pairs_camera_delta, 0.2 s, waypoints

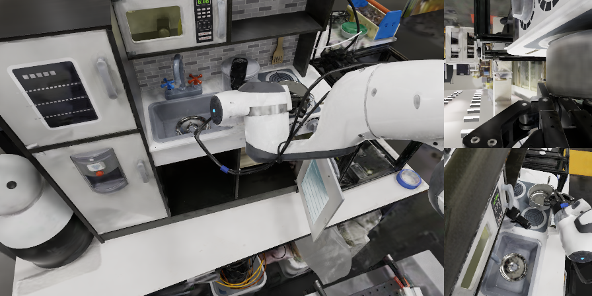R 253 -146 858, 78 -18 60, -56 -64 53, 5. Camera 1151, 0 -64 -77

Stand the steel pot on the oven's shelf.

position x=+1 y=-22 z=-26 rotation rx=-0.4 ry=+0.5 rz=-0.1 grip=-5
